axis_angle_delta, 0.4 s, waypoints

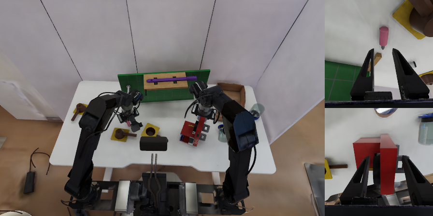R 334 -214 191, 24 -9 -97, -34 -94 0, 53. L 380 175 67, 19 13 -97, -52 85 1, 30. Camera -170 -31 992, 57 2 -82, 3 -100 0

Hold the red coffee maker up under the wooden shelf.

right position: 0.5 -0.5 -2.8; rotation: -0.05 -0.98 -0.21 0.2; gripper: 5.2
left position: 0.0 0.0 0.0; gripper: 3.1
